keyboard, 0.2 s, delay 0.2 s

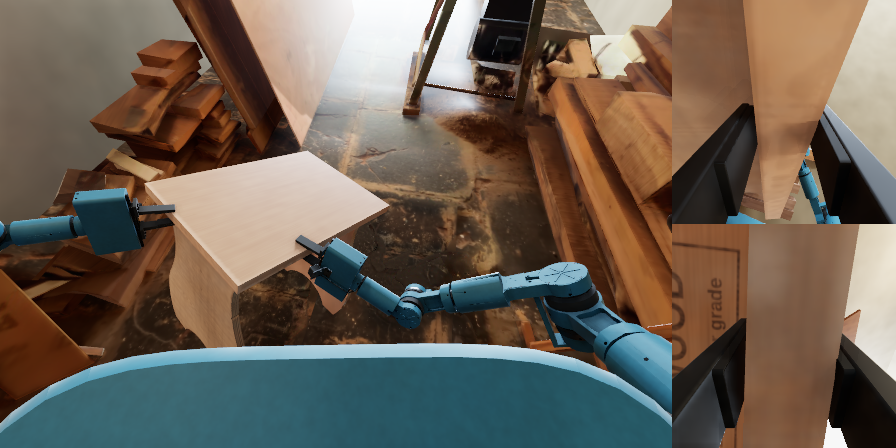R -89 602 374, -83 -14 54, 27 -95 18, 30. L -388 530 414, 89 26 37, 16 -94 29, 29. Base. Camera 1262, 0 81 59, 100 1 0

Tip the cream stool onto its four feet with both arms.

R> a1 s1 x3 L> a1 f1 s1 x4
